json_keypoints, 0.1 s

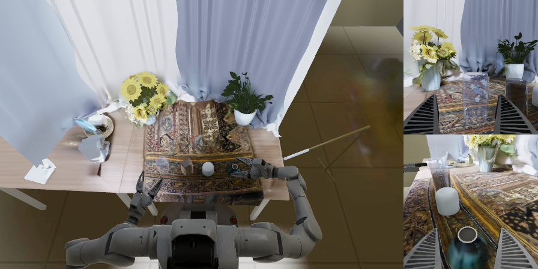R 492 -214 45, 35 82 -46, 92 -40 0, 109. L 415 252 84, 95 -31 4, -31 -95 -1, 109. Camera -129 -27 1365, 54 0 -84, 0 -100 0
{"right": {"points": [449.4, -312.2, 99.9, 432.6, -188.8, 44.6, 551.0, -239.8, 45.1]}, "left": {"points": [300.7, 289.7, 79.1, 394.7, 191.3, 83.6, 434.6, 313.6, 84.8]}}

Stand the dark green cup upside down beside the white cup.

{"right": {"points": [453.9, -317.4, 134.5, 434.2, -193.2, 81.1, 554.9, -242.7, 81.0]}, "left": {"points": [300.6, 289.5, 79.0, 394.5, 190.5, 83.6, 434.8, 314.2, 84.8]}}
